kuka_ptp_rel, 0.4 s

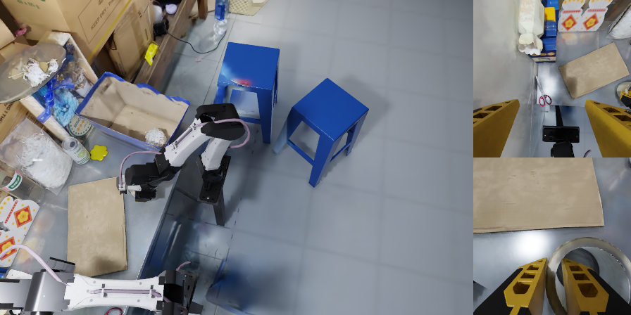R joints 34 70 26 -10 8 9, 250 -88 45, 55 22 -81, 38 -93 1, 19. L joints 14 77 98 -84 6 12, 270 279 306, 46 1 -89, 2 -100 0, 94. Camera -197 234 1183, 10 -43 -90, -97 -23 0

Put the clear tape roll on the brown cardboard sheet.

R: PTP_REL {A1 -0.05, A2 -0.22, A3 0.09, A4 -0.13, A5 -0.08, A6 0.00}
R: GRIP(52.4)
